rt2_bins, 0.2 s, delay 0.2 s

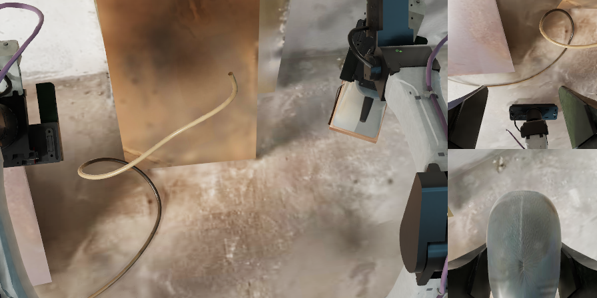R 438 -288 160, 59 -27 -76, -45 -89 -2, 62. L 277 274 311, 45 -1 -89, -1 -100 0, 87. Camera -132 46 1068, 45 -6 -89, -12 -99 0

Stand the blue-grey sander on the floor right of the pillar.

0 127 127 117 127 128 127 193 128 128 128 128 128 128 0
